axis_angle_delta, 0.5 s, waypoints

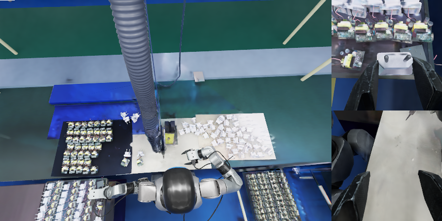R 151 -70 98, -14 79 -60, 99 17 -1, 54. L -11 465 14, -3 72 -70, 100 3 -1, 35. Camera 67 52 1064, 39 -3 -92, -6 -100 0

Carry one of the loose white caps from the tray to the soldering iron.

right rotation: 0.86 -0.44 -0.26 0.1; gripper: 5.3
left position: 5.0 -3.2 3.4; rotation: 0.00 -0.05 -1.00 35.6; gripper: 0.0
